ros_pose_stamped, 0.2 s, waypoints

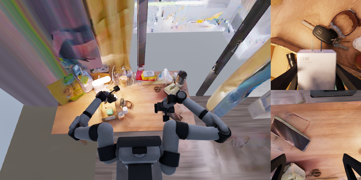R 305 -189 233, -2 0 -100, 4 100 0, 89. L 494 194 121, 23 -33 -91, -85 -52 -3, 52. Camera -153 10 1344, 51 0 -86, -3 -100 -2
right_pose: {position: {x: 0.3050, y: -0.1895, z: 0.2326}, orientation: {x: -0.021, y: -1.000, z: 0.002, w: 0.011}}
right_gripper: {position: 0.0892}
left_pose: {position: {x: 0.4944, y: 0.1943, z: 0.1207}, orientation: {x: 0.852, y: -0.481, z: 0.188, w: 0.090}}
left_gripper: {position: 0.0516}

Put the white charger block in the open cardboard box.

left_pose: {position: {x: 0.4799, y: 0.2444, z: 0.0912}, orientation: {x: 0.892, y: -0.407, z: 0.190, w: 0.048}}
left_gripper: {position: 0.0342}
